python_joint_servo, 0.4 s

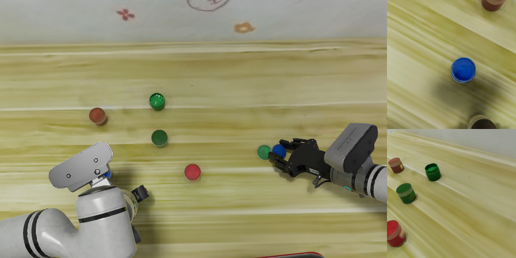R joints -16 109 -93 -104 -114 -65 132, 283 -165 47, 44 56 -70, 63 -75 -20, 34. L joints -38 -101 132 123 138 110 -287, 217 157 67, 14 7 -99, 40 -91 -1, 46. Camera 157 32 863, 23 -3 -97, -11 -99 0
right.servo_j([-0.282, 1.897, -1.627, -1.820, -1.994, -1.142, 2.312])
right.gripper.move(0.034)
left.servo_j([-0.668, -1.759, 2.312, 2.143, 2.416, 1.922, -5.003])
left.gripper.move(0.046)

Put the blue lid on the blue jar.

right.servo_j([-0.281, 1.872, -1.645, -1.827, -1.990, -1.126, 2.331])
right.gripper.move(0.026)
